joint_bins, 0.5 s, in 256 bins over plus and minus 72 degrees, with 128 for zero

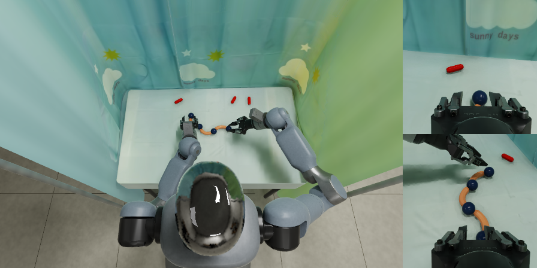R joints -29 45 -5 92 9 -29 -63, 499 -116 74, 19 64 -75, 97 -23 4, 31. L joints 55 -85 -5 -104 -32 41 -45, 576 101 63, 83 7 -56, 10 -99 3, 49. Camera -33 7 1215, 40 2 -92, 1 -100 -2

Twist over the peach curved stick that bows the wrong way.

157 141 105 100 121 142 105 75 121 130 135 133 117 124 114 119
